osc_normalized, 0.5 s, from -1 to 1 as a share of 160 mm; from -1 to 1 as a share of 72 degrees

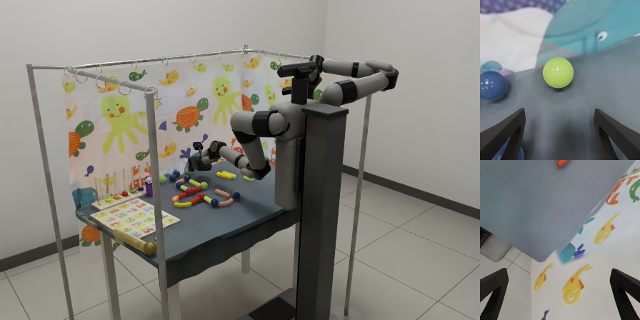R 198 -251 360, 29 1 -96, 62 -76 18, 89. L 607 61 44, 75 -8 -66, -21 -97 -12, 61. Camera -1063 1170 821, 72 -60 -34, -64 -77 0

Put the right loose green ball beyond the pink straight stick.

[0.000, 0.000, 0.000, 0.000, 0.000, 0.000, -0.99, -0.007, -0.003, -0.009, -0.001, -0.003, 0.001, -0.39]
